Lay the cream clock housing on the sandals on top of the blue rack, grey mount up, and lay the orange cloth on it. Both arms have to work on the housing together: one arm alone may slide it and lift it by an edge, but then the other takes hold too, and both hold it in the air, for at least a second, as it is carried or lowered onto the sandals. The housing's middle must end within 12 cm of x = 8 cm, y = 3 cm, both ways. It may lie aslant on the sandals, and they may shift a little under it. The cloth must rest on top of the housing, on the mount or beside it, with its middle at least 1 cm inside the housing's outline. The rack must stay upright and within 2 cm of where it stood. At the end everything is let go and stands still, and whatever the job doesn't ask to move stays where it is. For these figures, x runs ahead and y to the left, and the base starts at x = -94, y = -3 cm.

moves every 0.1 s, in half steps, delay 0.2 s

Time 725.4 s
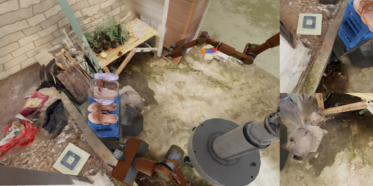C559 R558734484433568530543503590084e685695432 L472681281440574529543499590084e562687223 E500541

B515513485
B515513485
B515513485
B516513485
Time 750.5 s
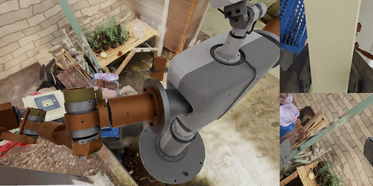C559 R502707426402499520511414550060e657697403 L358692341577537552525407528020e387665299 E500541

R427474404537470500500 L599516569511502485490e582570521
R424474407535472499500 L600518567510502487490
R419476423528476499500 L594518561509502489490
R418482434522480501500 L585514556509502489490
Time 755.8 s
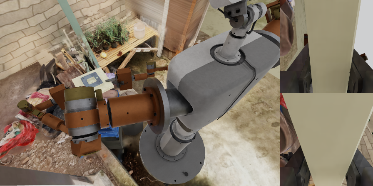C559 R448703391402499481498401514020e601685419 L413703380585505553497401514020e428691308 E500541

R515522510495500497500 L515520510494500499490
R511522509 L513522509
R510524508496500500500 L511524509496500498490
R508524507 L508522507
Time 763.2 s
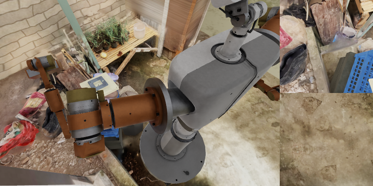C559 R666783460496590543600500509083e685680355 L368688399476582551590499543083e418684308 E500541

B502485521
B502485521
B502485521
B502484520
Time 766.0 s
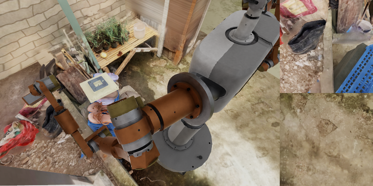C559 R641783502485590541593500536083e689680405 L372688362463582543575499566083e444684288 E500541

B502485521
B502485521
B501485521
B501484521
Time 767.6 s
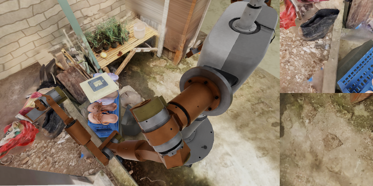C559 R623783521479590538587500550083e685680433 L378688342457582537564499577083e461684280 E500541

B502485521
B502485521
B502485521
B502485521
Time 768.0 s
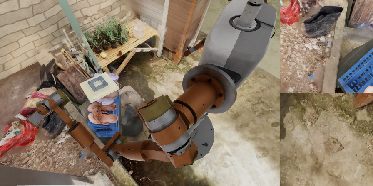C559 R617783526477590537584500554083e683680441 L381688336455582535561499580083e466684278 E500541

B502485521
B502485520
B502485520
B502485520
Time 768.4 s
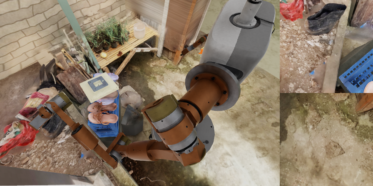C559 R612783530475590536582500557083e681680448 L383688331454582533557499582083e471684276 E500541

B502485521
B502485521
B502485521
B503485521
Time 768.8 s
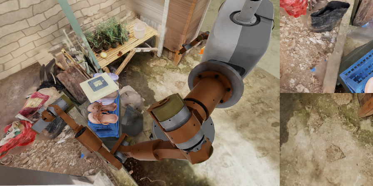C559 R608783534474590535580500560083e679680454 L385688327453582531555499584083e475684275 E500541

B503485521
B503485521
B503486521
B504486521
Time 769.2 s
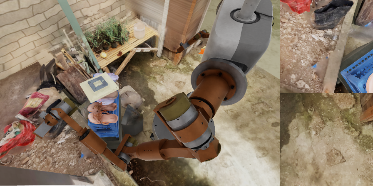C559 R602783538473590534578500563083e677680461 L388688323452582530551499586083e480684274 E500541

B504486521
B504485521
B504485521
B504485521
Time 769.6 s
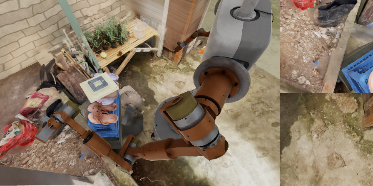C559 R596783541472590533575500566083e674680467 L391688318451582528548499588083e485684273 E500541

B505485521
B505485521
B505485521
B504485521
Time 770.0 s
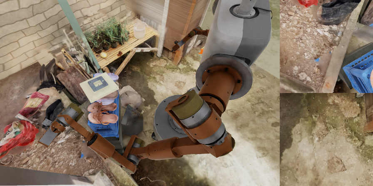C559 R591783545470590532573500569083e671680474 L394688313450582526544499590083e490684272 E500541

B504485520
B504485521
B504485521
B504485521
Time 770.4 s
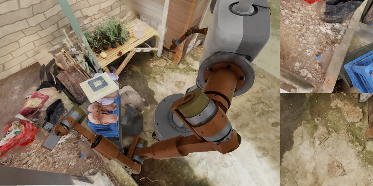C559 R584783549469590531569500572083e667680481 L398688309448582523540499592083e495684272 E500541

B504485521
B504485521
B504485521
B504486521
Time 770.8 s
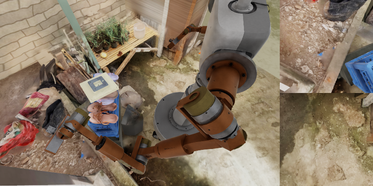C559 R577783552468590529567500575083e664680488 L401688304448582521537499593083e500684271 E500541

B504486521
B504486520
B504485521
B504485520
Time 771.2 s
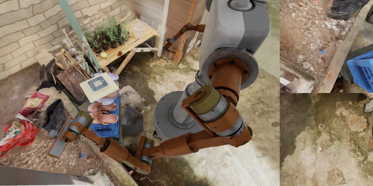C559 R571783554467590528564500577083e660680494 L405688300447582519533499594083e504684271 E500541

B504485521
B504485521
B504485521
B504485521
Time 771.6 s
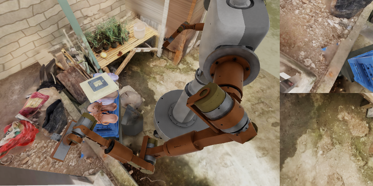C559 R565783557466590527561500580083e656680500 L408688296446582517529499596083e509684271 E500541

B504485521
B504485521
B504485521
B504485521
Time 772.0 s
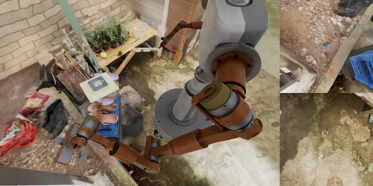C559 R558783559464590525557500582083e651680506 L412688293445582515525499597083e514684271 E500541

B504485521
B504485521
B504485521
B504484521
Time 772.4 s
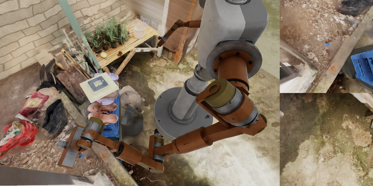C559 R551783561464590524554500584083e646680511 L416688289445582513522499598083e518684272 E500541

B504484520
B504484520
B504485521
B504485521
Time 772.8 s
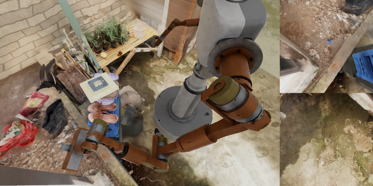C559 R544783563463590522551500586083e641680517 L420688286444582511518499598083e523684272 E500541

B504485521
B504485521
B504485521
B504485521
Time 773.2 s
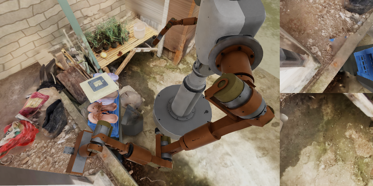C559 R537783564462590521547500588083e636680522 L424688282444582508514499599083e527684273 E500541

B504485521
B504485521
B504485520
B503485521
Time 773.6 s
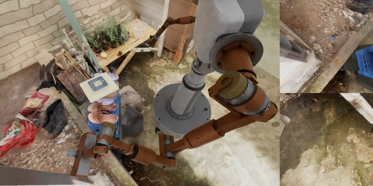C559 R531783565461590520544500590083e632680527 L428688280444582506510499599083e531684274 E500541

B503484521
B503484521
B504484521
B504485521
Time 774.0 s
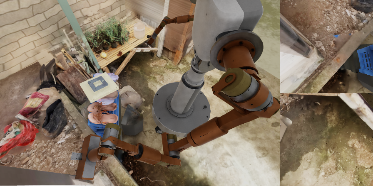C559 R524783566460590518540500592083e626680532 L433688276444582504506499600083e536684275 E500541

B504485521
B504485521
B503485521
B503484521
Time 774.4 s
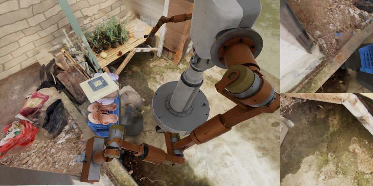C559 R517783567460590516536500593083e620680537 L437688274443582502502499600083e541684277 E500541

B503484521
B504484521
B504485520
B504485520
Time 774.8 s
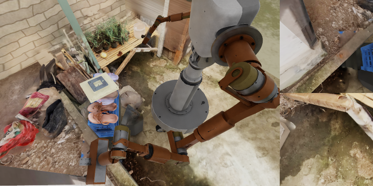C559 R511783567459590515533500594083e615680541 L441688271443582500499499600083e545684278 E500541

B504485521
B503485521
B503484521
B503484521
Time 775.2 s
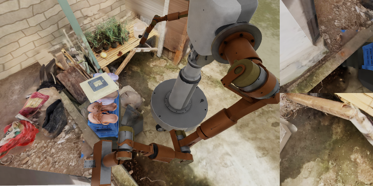C559 R504783567458590513530500596083e609680545 L446688269443582498495499600083e549684280 E500541

B503484521
B504484521
B504485521
B504485521
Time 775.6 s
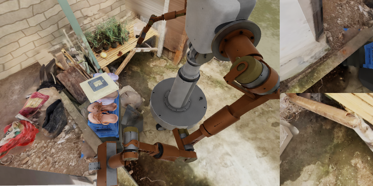C559 R496783567458590512526500597083e602680549 L451688267444582495491499600083e554684282 E500541

B503485521
B503485521
B503484520
B503484520
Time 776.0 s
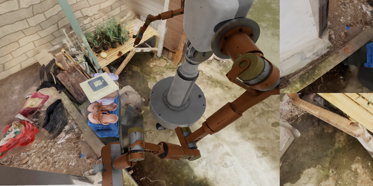C559 R488783566457590510521500598083e595680553 L456688265444582493486499599083e558684284 E500541

B503484521
B503484521
B503485521
B503485521
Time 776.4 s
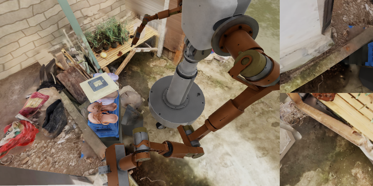C559 R482783566457590508518500598083e589680557 L461688263444582491483499598083e562684286 E500541

B503485521
B504485521
B504484521
B503484521
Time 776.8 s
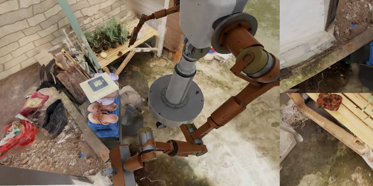C559 R475783565457590506514500599083e582680560 L466688261445582488479499598083e566684289 E500541

B503484521
B503484521
B503485521
B502488515
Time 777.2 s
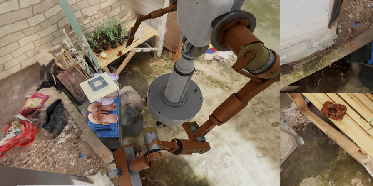C559 R468783564457590505510500599083e576680563 L471688260445582487475499597083e570684291 E500541

B501492509
hold
hold
hold
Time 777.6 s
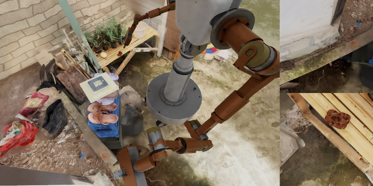C559 R462783562456590503507500600083e570680565 L475688259446582485472499596083e573684293 E500541

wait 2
R491516505506480496500
R486530509513462490500
R479536515516452487500
R473540520517444485500
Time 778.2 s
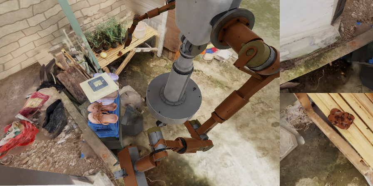C559 R462785562459591501496497600083e566679569 L475688259446582485472499596083e573684293 E500541

R472542521517442485500
R470540523518442486500
R473540520518444486500
R471540519517446485500
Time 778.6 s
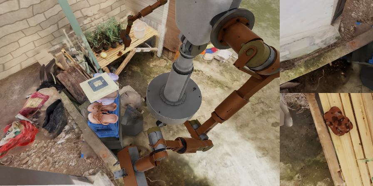C559 R457793565468595498460488591083e551679583 L475688259446582485472499596083e573684293 E500541

R473538513514450486500
R475534514513452488500
R476528512513460490500
R481526510512466492500
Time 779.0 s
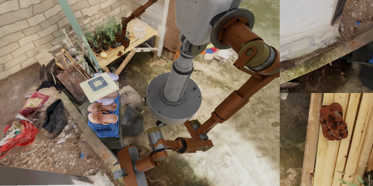C559 R452803569481598500422485561083e530679589 L475688259446582485472499596083e573684293 E500541

R484522509509470493500
R486518508507474492500
R492510503503486497500
R496502500
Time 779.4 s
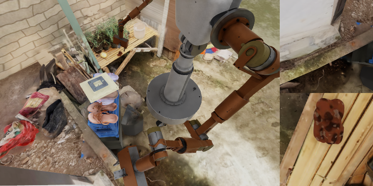C559 R449808571486599503409486539083e520680588 L475688259446582485472499596083e573684293 E500541

hold
hold
hold
R499522504501504498500
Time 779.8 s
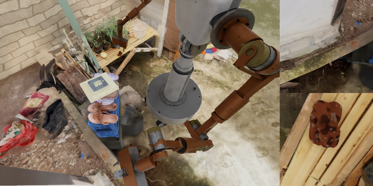C559 R448809571487599504407487533083e517681586 L475688259446582485472499596083e573684293 E500541

R496542505501506498500
R497546503500506500500
R495546502
R494538500
R496532499
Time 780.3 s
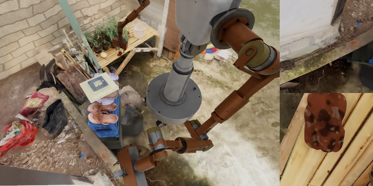C559 R448818574488599505408487537084e513684581 L475688259446582485472499596083e573684293 E500541

R496526499
R496520499
R498512499500502500495
R500502500500500500495
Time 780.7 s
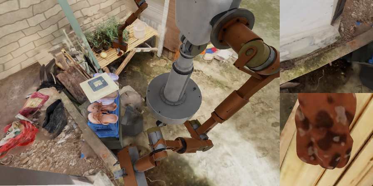C559 R447824574488599505408487537084e509686576 L475688259446582485472499596083e573684293 E500541

R500500500500500500492
R500500500500500500492
R500500500500500500492
R500500500500500500492
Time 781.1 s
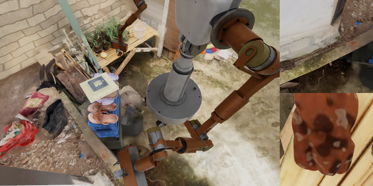C559 R447825574488599505408487537073e508687574 L475688259446582485472499596083e573684293 E500541

R500500500500500500492
R500500500500500500492
R500500500500500500492
R500500500498500499492
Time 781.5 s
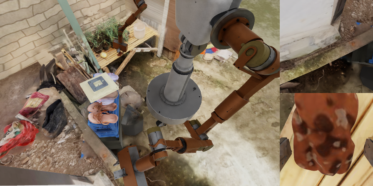C559 R447825574488599505408487537061e508687574 L475688259446582485472499596083e573684293 E500541

R500500500500500500492
R500500500500500500492
R500500500500500500492
R500500500500500500492
